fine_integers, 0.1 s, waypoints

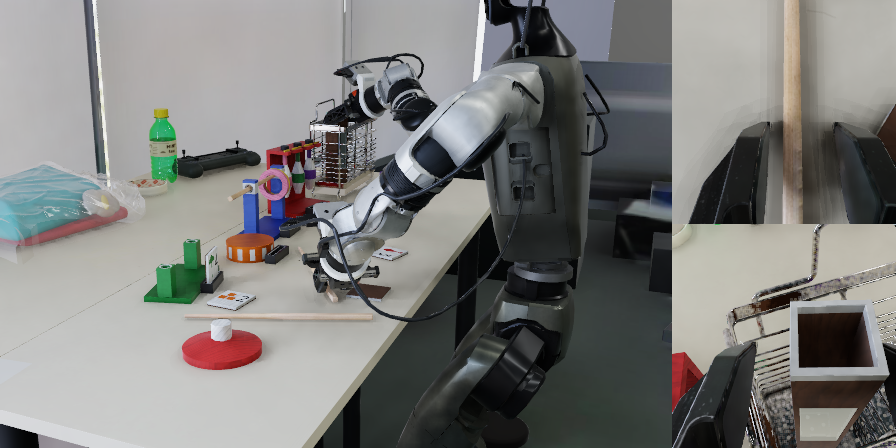R 411 -329 158, 85 -30 -44, -35 -94 -3, 52. L 219 199 11, 41 -61 -68, -82 -57 1, 28. Camera -159 1178 400, 34 -90 -27, -93 -35 0
41150,-32874,15793,24927,-4666,15640,5238,21883,19945,1089,22871,-11811,9899,2786

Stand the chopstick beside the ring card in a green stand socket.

37635,-32069,17793,24858,-4582,15478,5286,22705,19188,5589,23533,-12292,9032,2760
